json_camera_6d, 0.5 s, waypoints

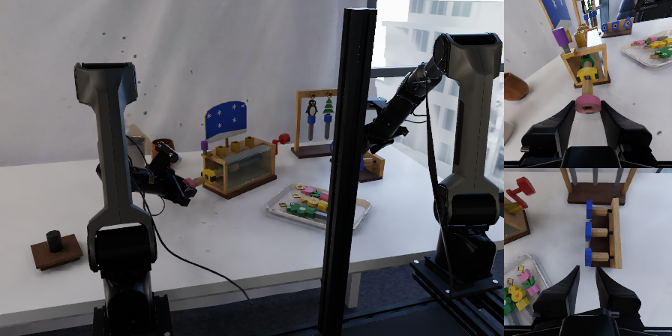R 325 -54 1186, -27 61 75, 93 -5 37, 26. L -169 49 1091, 55 15 82, 67 51 -54, 42. Camera 528, 0 -92 -40
{"right": {"position": [0.325, -0.054, 1.186], "rotation": [-0.264, -0.794, 0.547, 0.926, -0.050, 0.375], "gripper": 0.026}, "left": {"position": [-0.169, 0.049, 1.091], "rotation": [0.498, -0.848, -0.180, 0.673, 0.509, -0.537], "gripper": 0.042}}

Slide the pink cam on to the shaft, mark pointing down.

{"right": {"position": [0.324, -0.054, 1.186], "rotation": [-0.266, -0.793, 0.548, 0.926, -0.053, 0.373], "gripper": 0.027}, "left": {"position": [-0.166, 0.043, 1.092], "rotation": [0.498, -0.847, -0.187, 0.674, 0.514, -0.531], "gripper": 0.000}}
